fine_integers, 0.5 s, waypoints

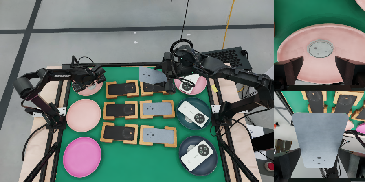R 137 -87 270, 10 82 -57, -99 2 -15, 73. L 233 291 33, 38 16 -91, -41 91 -1, 65. Camera -274 -6 989, 42 1 -91, -1 -100 -2
13703,-8665,27037,-16461,15549,7012,7329,23336,29139,3257,-5726,26641,1126,6480

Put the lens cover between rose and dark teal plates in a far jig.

21845,-21476,13375,-19653,18366,4238,3247,23338,29150,3250,-5730,26642,1132,6522
